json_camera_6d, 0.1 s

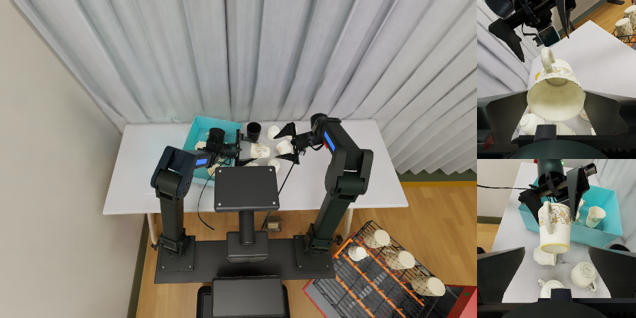R 154 -48 882, -83 20 51, 0 -93 36, 82. L 70 -33 914, 95 1 31, -5 99 12, 63. Camera 993, 0 -47 -88
{"right": {"position": [0.154, -0.048, 0.882], "rotation": [-0.552, -0.296, -0.780, -0.004, -0.934, 0.358], "gripper": 0.082}, "left": {"position": [0.070, -0.033, 0.914], "rotation": [0.304, 0.131, -0.944, -0.054, 0.991, 0.120], "gripper": 0.063}}

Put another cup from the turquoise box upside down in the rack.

{"right": {"position": [0.153, -0.048, 0.879], "rotation": [-0.542, -0.303, -0.784, -0.001, -0.932, 0.361], "gripper": 0.083}, "left": {"position": [0.072, -0.035, 0.910], "rotation": [0.291, 0.147, -0.945, -0.058, 0.989, 0.136], "gripper": 0.021}}
